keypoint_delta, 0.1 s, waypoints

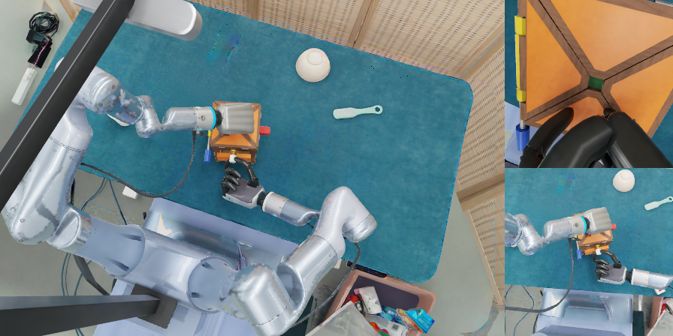R -52 1053 356, -16 -24 96, -71 70 6, 17, tips -19 92 113, -40 106 142, -39 76 93, -50 75 74, -64 75 60. L -47 1053 434, -10 99 -11, 98 11 15, 28, tips 11 94 121, 34 115 148, 30 72 85, 43 78 70, 57 75 56. Camera 1224, 0 95 30, 100 0 0

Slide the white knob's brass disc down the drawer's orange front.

R500507501486511501510488499t500500500i500500500 L500500501504500500495499499t500500500i500498499r500500500
